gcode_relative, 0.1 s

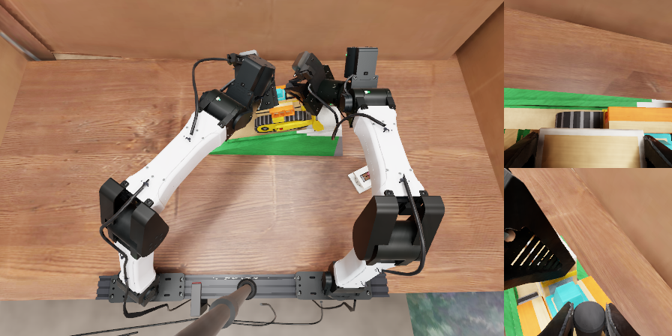R 476 -135 242, 50 70 -50, 85 -50 16, 17. L 480 -54 224, 69 -23 -68, -2 -95 31, 63. Camera 53 -33 850, 33 0 -95, -1 -100 0

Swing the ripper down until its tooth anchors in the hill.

T1 G91 G1 X-0.3 Y0.0 Z0.4 A-0.2 B0.0 C0.0 S0.0
T2 G91 G1 X0.0 Y0.0 Z0.0 A0.0 B0.0 C0.0 S21.7
